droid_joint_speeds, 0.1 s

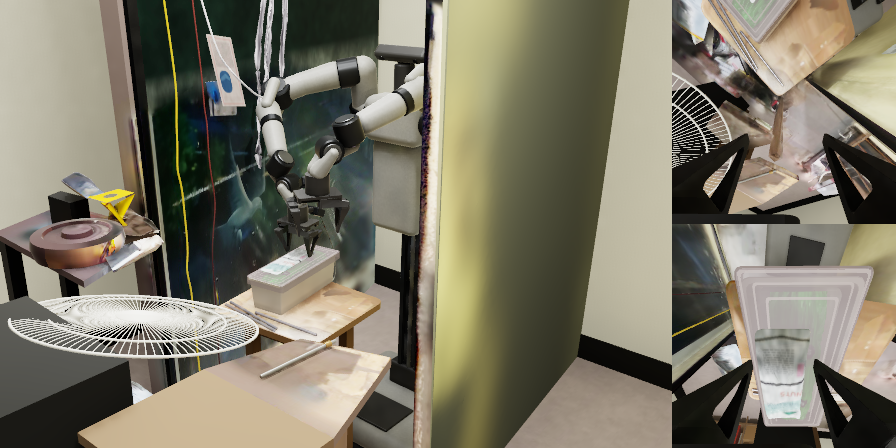R joints -73 37 -90 -97 -42 -37 -51, 350 -81 111, -1 0 -100, -16 99 0, 74. L joints -95 25 -96 -52 19 -19 -72, 533 164 285, -1 0 -100, -83 55 0, 89. Camera 1645 1198 853, -71 -62 -34, -66 75 0

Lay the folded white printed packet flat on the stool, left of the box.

[0.00, 0.01, -0.01, -0.01, -0.01, 0.00, 0.01, 0.18, 0.00, 0.00, 0.00, 0.00, 0.00, 0.00, 0.00, 0.02]
